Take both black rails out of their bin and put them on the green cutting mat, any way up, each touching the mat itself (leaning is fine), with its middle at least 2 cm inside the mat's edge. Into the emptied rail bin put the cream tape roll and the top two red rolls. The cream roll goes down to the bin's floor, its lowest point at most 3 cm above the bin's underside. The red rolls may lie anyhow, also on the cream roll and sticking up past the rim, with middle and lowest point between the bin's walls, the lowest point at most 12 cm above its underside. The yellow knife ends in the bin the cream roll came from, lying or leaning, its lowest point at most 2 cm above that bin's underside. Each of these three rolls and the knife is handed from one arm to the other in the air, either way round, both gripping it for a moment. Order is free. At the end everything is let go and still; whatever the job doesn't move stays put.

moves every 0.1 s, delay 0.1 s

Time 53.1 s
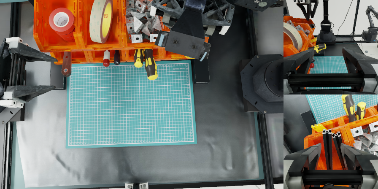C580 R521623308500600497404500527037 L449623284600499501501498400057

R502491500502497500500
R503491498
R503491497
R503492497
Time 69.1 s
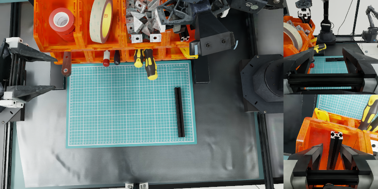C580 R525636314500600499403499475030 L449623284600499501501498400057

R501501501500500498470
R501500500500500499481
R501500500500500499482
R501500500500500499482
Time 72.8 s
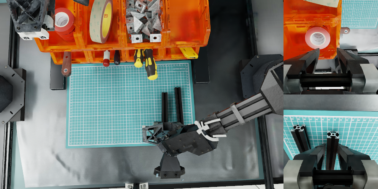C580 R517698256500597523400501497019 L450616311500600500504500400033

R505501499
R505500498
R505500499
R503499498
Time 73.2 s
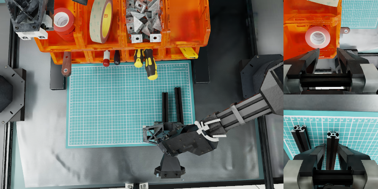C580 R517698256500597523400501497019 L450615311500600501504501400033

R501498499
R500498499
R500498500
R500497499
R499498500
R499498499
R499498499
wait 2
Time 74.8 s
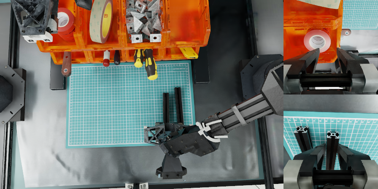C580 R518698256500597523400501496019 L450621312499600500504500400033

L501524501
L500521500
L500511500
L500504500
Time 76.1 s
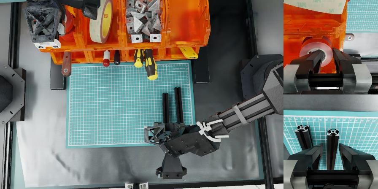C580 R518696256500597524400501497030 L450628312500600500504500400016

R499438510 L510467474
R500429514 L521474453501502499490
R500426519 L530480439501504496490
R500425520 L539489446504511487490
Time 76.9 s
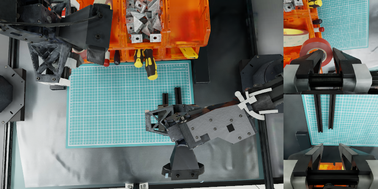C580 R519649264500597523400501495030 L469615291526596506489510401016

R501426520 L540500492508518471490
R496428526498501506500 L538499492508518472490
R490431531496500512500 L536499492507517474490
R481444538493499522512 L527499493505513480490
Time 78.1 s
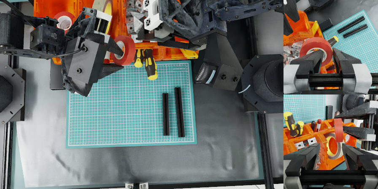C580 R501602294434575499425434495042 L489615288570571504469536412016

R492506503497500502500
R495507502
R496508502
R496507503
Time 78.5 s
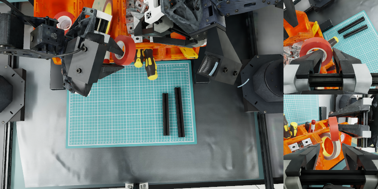C580 R500602294430571496429430496042 L489615288570571504469536412016

R496507503
R496506503
R496506502
R497506501
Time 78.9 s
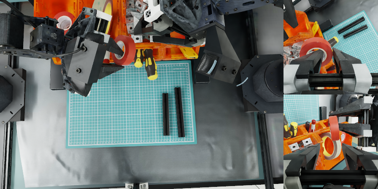C580 R499602295430571496429430497042 L489615288570571504469536412016

R498503500
R499502500
hold
hold
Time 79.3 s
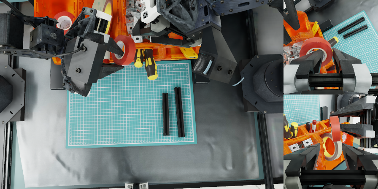C580 R499603295431572496428431497042 L489615288570571504469536412016

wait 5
R492503499
R482506499
R479508499
R480505499
R483505497
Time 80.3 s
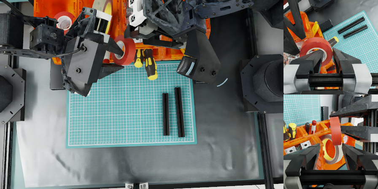C580 R494608296432573497427432498042 L489615288570571504469536412016

R485505496
R490500495
R495497495
R498495495500500502460
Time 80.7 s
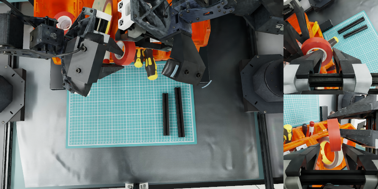C580 R490611296432573497427432498042 L489615288570571504469536412016

R499494496500500502460
R500495495500499502472
R502497496500500500482
R502497496500500500482
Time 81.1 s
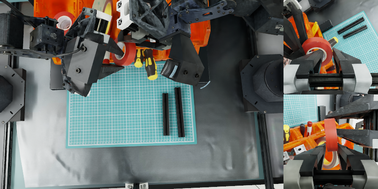C580 R489610296430572497428430498019 L489615288571571504469535412016

R502497496500500500482
R501497497
R501497498
R501497498 L499501502500500500514
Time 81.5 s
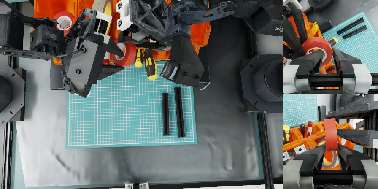C580 R489610296431572498428431498019 L489615287571571503469535412016

R501497498 L499501502500500501512
R500498498 L499501502501500500510
R499496501
R499496501
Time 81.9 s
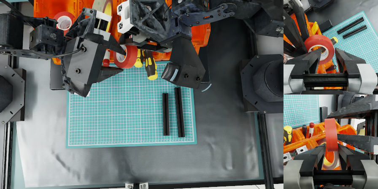C580 R490611295432573497427432497019 L489615287571571503469535412026

R499497501
R499497501 L492492500500500500506
R500497501 L484483500500500500506
L463481504
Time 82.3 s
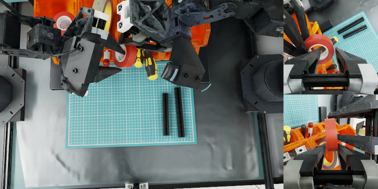C580 R489610295431572497428431497019 L487614288571571504469536412030

L447481507
R510499504 L435493513499499502500
R520499508 L431505518498497505500
R538500516501500498490 L445516523495491515500
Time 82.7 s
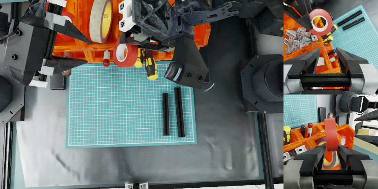C580 R491608294430571496429430497019 L469608291571571505470536412032

R549503525501501496490 L460521526492486524500
R552507538505504488490 L477523525490484529500
R549511546508505480490 L487519525490482529500
R538516549512506473490 L493517524491482530500
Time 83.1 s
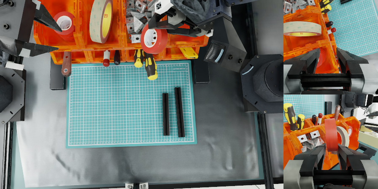C580 R506607303434575500425434495019 L454613300549587508478521405032

R528512550513507471490 L495517523491482530500
R520514549513507469490 L495516522491483528500
R518515550514507468490 L495514520492484526500
R517515549513507469490 L497511515494488520500
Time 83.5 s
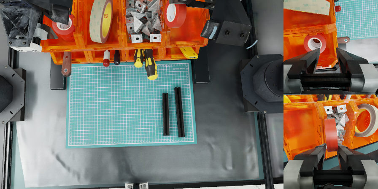C580 R516609318461590517408461493019 L451618309516599505495506400032

R517513545512506471490 L499508510495492514500
R514511536509505478490 L500505504497496508500
R511510528507504483490 L501502501498498504500
R506509518504503489490 L502501500
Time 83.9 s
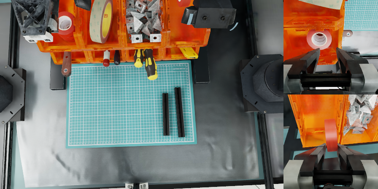C580 R521611331487594531401488495019 L450621312501600501504501400032

R504508511502501493490 L502501499
R502507507500501495490 L502502500
R502507506500500496490 L503502499
R502508507500501496490
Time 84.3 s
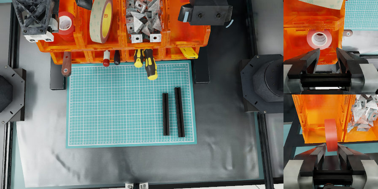C580 R521611333491594533400492496019 L450621312500600501505501400032

R502507506500500496490
R502507505500500496490
R501504503
R501503501
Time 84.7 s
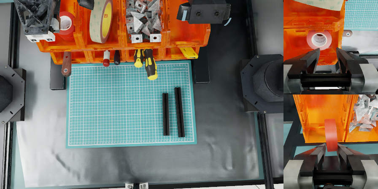C580 R522612334493594533400494496019 L451621312499600500505501400032

R501502501
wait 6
R500511506 L500512500
R500522511500500501490 L500524500
R500533515 L499531500
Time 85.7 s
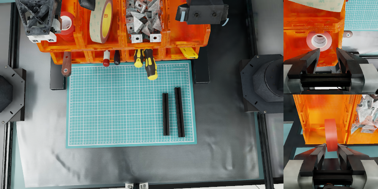C580 R522615335495594533400496496019 L451623312499600500505500400032

R501537516500500503490 L498528499
R501533510500500503490 L497523499
R501528505500500503490 L497520499
R501518500 L497512499
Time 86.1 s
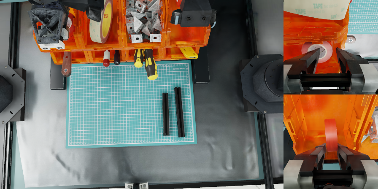C580 R522630341495594533400497496019 L451633313499600500505500400032

R501511498501501503490 L497505499
R501503498501501503490 L497500499
R501500498 L497500499
R500500498500500501514 L497500499501500499468
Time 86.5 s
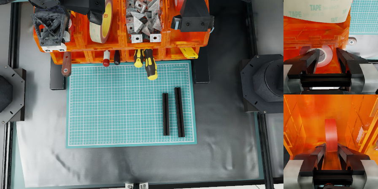C580 R522634341494594534400495496019 L451635313499600500505500400032

R500499498500501501510 L497499499501500499468
R500499498500501501507 L498500499500500499481
R498499498 L499500499500500500485
R498499498 L500500500500501500485
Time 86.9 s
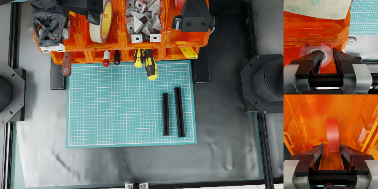C580 R523634341494594534400495496027 L451635312500600501505501400017

R498499499 L500500500500501500485
R498487496 L500487499
R499475494 L500475500
R498461488 L505464487
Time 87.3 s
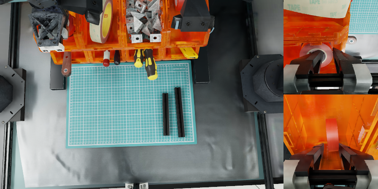C580 R522633341494594534400494497026 L450633312499600501505501400017

R498454484 L510459475
R496455466 L520463456500502499490
R494458450 L526468444501503498490
R487464438497497505500 L536478449503509488490
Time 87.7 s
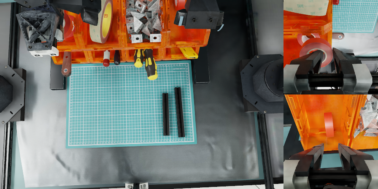C580 R522618333493594534400493498026 L454620302501600501505501400017

R481468434494495510500 L544484459506515479490
R475476445490494519516 L547492478508517473490
R471481454488493526516 L545495489509518471490
R469484463486493531509 L543497495509518471490
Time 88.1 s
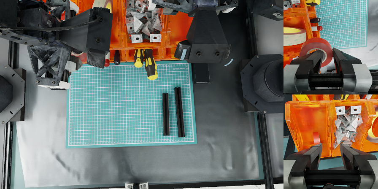C580 R514609312478594525403478494037 L469615289525597506489509401017

R470487466485493531500 L541498497509518471490
R471490466485493529500 L539499496508518472490
R472491468486494528500 L537499496508517473490
R479492476489495522500 L529499497506513479490
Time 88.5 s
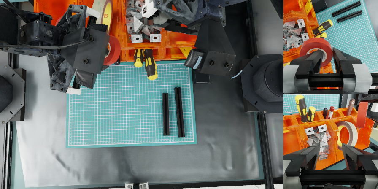C580 R504605301444583506417445495042 L482615288557582507473526407017

R485493481492496516500 L521499498504509485490
R493496489496498508500 L511499500502505492490
R497497493498498504500 L505497503501501495490
R500497495 L502497504
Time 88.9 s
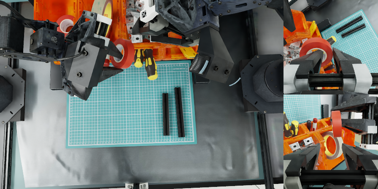C580 R499604296431572498428431498042 L489616286569572503468535412017

R501497496 L501498504
R501497497 L501498504
R501497497 L501497504
R501498498 L501498504
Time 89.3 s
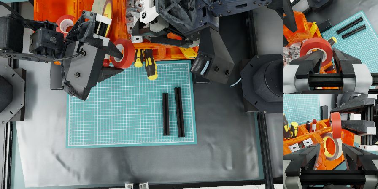C580 R499604296431572497428430498042 L489616286570571503468536412017

R501498498 L501498503
R500499499 L501498501
hold
hold
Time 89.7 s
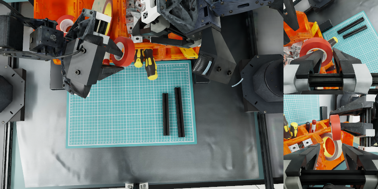C580 R499604295430572497429430498042 L489615287571571504469536412017

hold
R491503498
R482506498
R477510498
R477512500
R480513500
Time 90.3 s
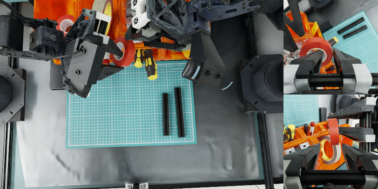C580 R494606294430572496428430497042 L489615287571571504469536412017

R482512501
R487508501
R492504502
R495501502500501500460
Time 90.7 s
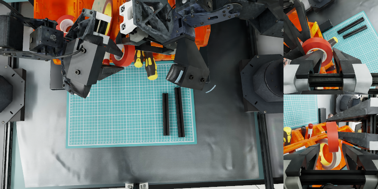C580 R490609294430572496428430497042 L489615287571571504469536412017

R496501502500501500460
R496501501500501500473
R497501501500501499483
R497501501499501499483
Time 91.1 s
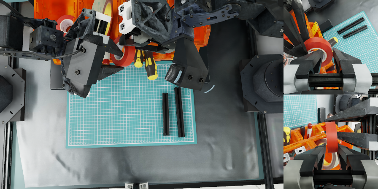C580 R490609294430572497429430496019 L489615287571571504469536412017

R497502501499501500483
R498501501
R498501501
L501499499500501500514
L501499499500501500512
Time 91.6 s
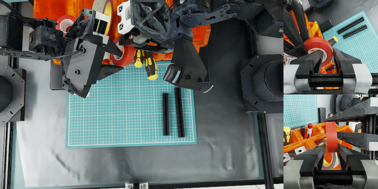C580 R489609294431572497428430497019 L489615287570571504469536412017

L501500500500500500510
hold
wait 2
L493491500
L485483500
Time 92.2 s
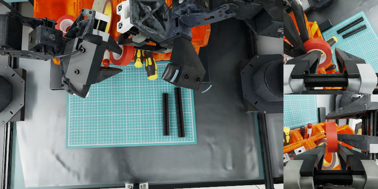C580 R489609294430572497428430498019 L488615287570571503469535412026

L478480504506507506520
R502500500 L474483508512513512519
R514498505 L480494513516517517512
R526498509 L486501515517519519500
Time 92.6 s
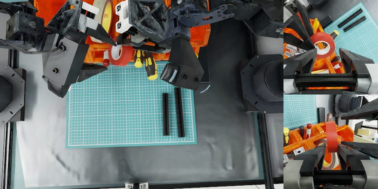C580 R489610294430572496428430498019 L482608289565576504457541420045

R547495519503501496490 L491509516518519521500
R562494529505502493490 L492511515518519522500
R561498532509504483490 L493511515519519522500
R553503532513506475490 L493510516519519522500
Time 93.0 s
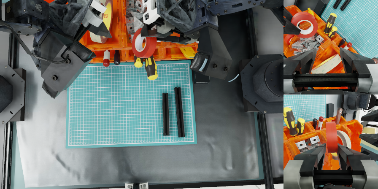C580 R503610300436577500423436496019 L478608295548587509430544444046

R541505528516507470490 L492510515519519522500
R532504525517508469490 L492510515519520522500
R525506521516507470490 L492510513519520522500
R522505518515506472490 L493509511519520521500
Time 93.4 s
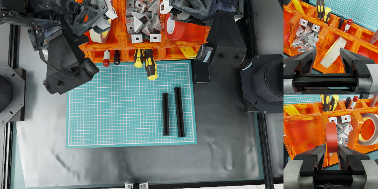C580 R517612310466592519406466494019 L476610302530593521410535473046

R516504515511505478490 L492509511519520522500
R512502511508503484490 L492508512519520522500
R507500507505502492490 L493507511518519520500
R504498503503500496490 L493507510517518519500
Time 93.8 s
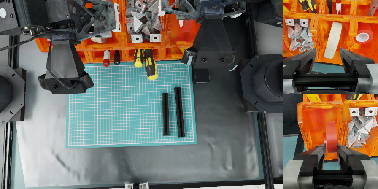C580 R522614315489594531401489497019 L473611306516592535401517500046

R501497501 L494507507513513515500
R501497501 L495508504509509512500
R501498501 L497509500505504508500
R501498501 L497508498503502506500
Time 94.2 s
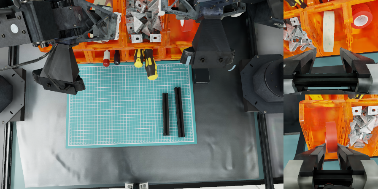C580 R523614315491594533400492497019 L472611311510587548402500519046

R501498501 L498508497501501505500
L498507496501501505500
L498508496500501504500
L497507496500501504500
